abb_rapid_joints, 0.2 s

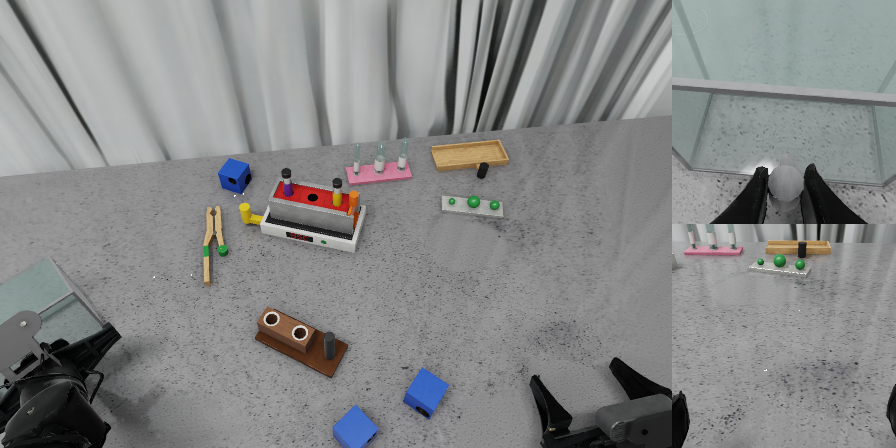R joints 2 -1 3 0 18 -3, 179 -283 55, 97 6 -25, 7 -100 3, 100. L joints -8 68 -32 66 37 -97, 291 386 66, 63 52 -57, 64 -77 1, 17. Camera 8 50 657, 60 -8 -80, -14 -99 0
T_ROB_R: MoveAbsJ [2.1,-1.0,2.8,-0.2,18.2,-2.6], vmax, fine, tool0;
T_ROB_R: g_MoveTo 99.6;
T_ROB_L: MoveAbsJ [-8.0,67.8,-32.0,66.2,36.9,-96.6], vmax, fine, tool0;
T_ROB_L: g_MoveTo 17.3;

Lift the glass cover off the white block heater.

T_ROB_L: MoveAbsJ [-8.3,68.0,-31.5,66.2,38.1,-97.9], vmax, fine, tool0;
T_ROB_L: g_MoveTo 0.0;
